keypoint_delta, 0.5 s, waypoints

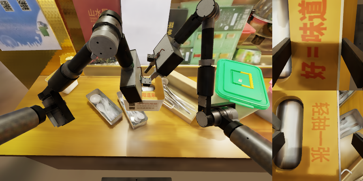R 46 381 401, -53 84 -8, 1 10 100, 70. L 16 403 313, 25 97 9, 0 9 -100, 45. Base. Head 0 50. Camera 734, 0 77 64, 100 0 0

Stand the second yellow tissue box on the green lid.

R500500500 L503479499502496545502504455 B500500500
